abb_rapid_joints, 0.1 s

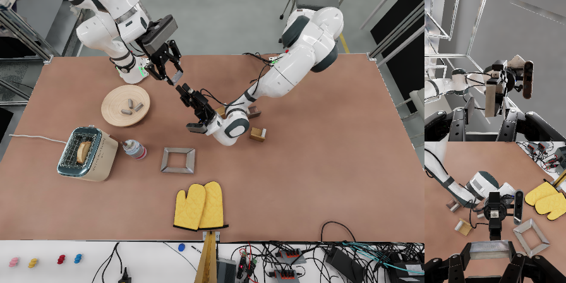R joints 43 -19 0 -124 10 131 -20, 391 -113 441, 22 40 -89, 86 -51 -1, 61. L joints -22 55 -24 -86 -111 72 48, 410 -95 406, -34 -58 74, 38 64 67, 49. Camera 828 28 931, -35 -1 -94, 0 100 -1
T_ROB_R: MoveAbsJ [43.4,-19.5,-0.4,-124.5,10.1,130.9,-20.2], vmax, fine, tool0;
T_ROB_R: g_MoveTo 61.4;
T_ROB_L: MoveAbsJ [-22.1,55.2,-24.0,-85.9,-111.2,71.6,47.9], vmax, fine, tool0;
T_ROB_L: g_MoveTo 48.7;

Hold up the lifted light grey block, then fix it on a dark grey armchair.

T_ROB_R: MoveAbsJ [42.8,-19.8,0.0,-124.7,9.5,130.8,-20.0], vmax, fine, tool0;
T_ROB_R: g_MoveTo 21.1;
T_ROB_L: g_MoveTo 49.2;
